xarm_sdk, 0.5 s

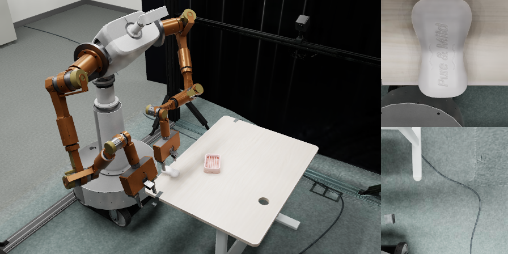R 432 -453 165, 30 0 -95, 1 -100 0, 84. L 307 -138 68, 8 -1 -100, 3 -100 1, 81. Camera 1216 -1302 1294, -46 68 -56, 83 56 0
right.set_servo_cartesian([432.4, -452.8, 164.9, 179.8, -17.5, 0.5])
right.set_gripper_position(850)
left.set_servo_cartesian([306.6, -138.1, 67.7, 179.5, -4.8, 1.8])
left.set_gripper_position(819)

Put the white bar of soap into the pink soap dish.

right.set_servo_cartesian([432.4, -451.1, 166.7, 179.9, -17.5, 0.5])
right.set_gripper_position(838)
left.set_servo_cartesian([314.7, -133.7, 42.7, 179.9, -0.4, 2.0])
left.set_gripper_position(688)
